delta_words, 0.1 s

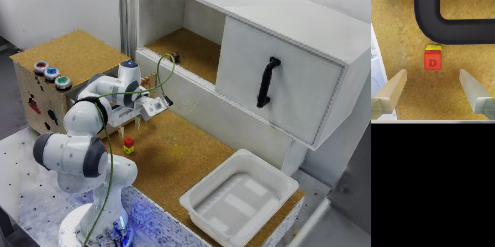R -161 1174 1305, -2 100 -3, 68 3 74, 80. Camera 1287, 4 65 76, 100 -7 0

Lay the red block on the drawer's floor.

R left 2 down 7 away 1 tipaway 2 cw 1 tipright 1
